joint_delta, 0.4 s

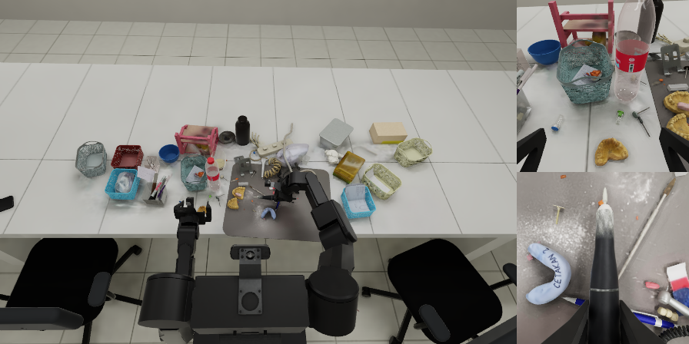R joints -48 18 38 -52 -36 68 63, 521 -123 52, 5 40 -92, 99 -12 -1, 24. L joints -2 -6 1 113 5 0 -41, 444 228 141, 94 -1 -35, -2 -100 -3, 99. Camera -140 4 1212, 57 -3 -82, -2 -100 3

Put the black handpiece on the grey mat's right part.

R503503497495497499501476 L497499501499501500504500
